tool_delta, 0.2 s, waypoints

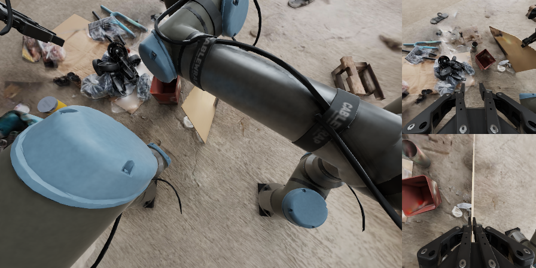R -15 479 374, 15 99 -5, 95 -16 -28, 6. L -437 311 401, 26 91 33, 78 0 -62, 40. Camera 749, -2 95 31, 100 3 0

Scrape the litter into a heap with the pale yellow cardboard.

R499448489504500500494 L500500500500500500501
